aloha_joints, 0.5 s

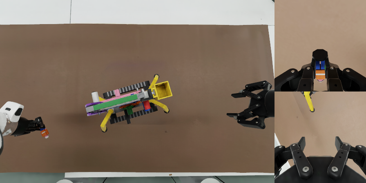R joints 9 -16 -9 -124 17 108 -68, 469 -330 262, -3 33 -94, 90 -41 -17, 71. L joints 29 -10 -21 -150 -9 130 -10, 367 481 28, -18 -9 -98, 48 -88 0, 18. Camera 462 0 748, 11 0 -99, 0 -100 0
[0.504, -0.172, -0.372, -2.610, -0.165, 2.275, -0.172, 0.21, 0.154, -0.279, -0.154, -2.165, 0.297, 1.881, -1.178, 0.81]

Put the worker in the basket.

[0.491, -0.257, -0.352, -2.578, -0.185, 2.157, -0.158, 0.00, 0.154, -0.279, -0.154, -2.165, 0.297, 1.881, -1.178, 0.81]
